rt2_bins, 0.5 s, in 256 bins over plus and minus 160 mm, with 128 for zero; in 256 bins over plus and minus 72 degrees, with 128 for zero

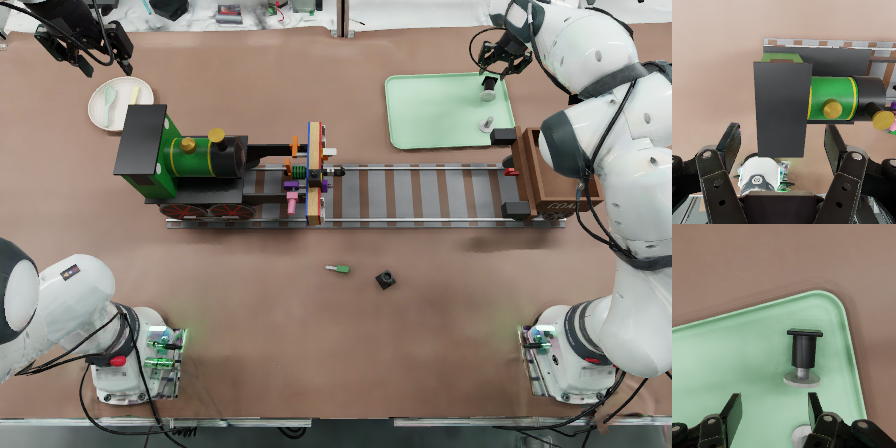R 716 -424 110, 0 15 -99, -17 -98 -14, 56. L 444 453 441, -3 -3 -100, 2 -100 3, 70. Camera -92 21 1039, 35 1 -94, 0 -100 -1

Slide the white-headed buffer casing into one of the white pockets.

0 129 127 110 127 128 127 89 128 128 129 128 128 128 46
